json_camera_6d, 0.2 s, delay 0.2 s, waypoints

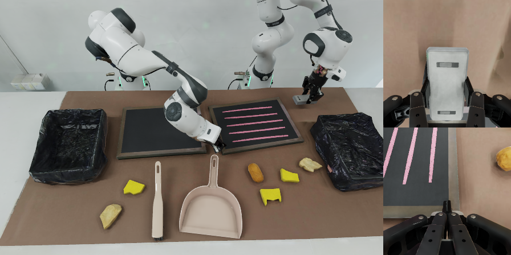R 140 79 986, 60 38 71, 18 80 -58, 0. L 587 -149 1135, -2 61 79, 14 78 -61, 49. Camera 889, 0 -60 -80
{"right": {"position": [0.140, 0.079, 0.986], "rotation": [0.784, -0.467, -0.409, 0.175, 0.798, -0.576], "gripper": 0.000}, "left": {"position": [0.587, -0.149, 1.135], "rotation": [0.990, -0.096, 0.101, 0.137, 0.784, -0.606], "gripper": 0.049}}

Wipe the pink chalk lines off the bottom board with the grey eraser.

{"right": {"position": [0.142, 0.087, 0.993], "rotation": [0.774, -0.476, -0.418, 0.171, 0.792, -0.586], "gripper": 0.000}, "left": {"position": [0.541, -0.147, 1.134], "rotation": [0.988, -0.122, 0.097, 0.156, 0.787, -0.597], "gripper": 0.009}}
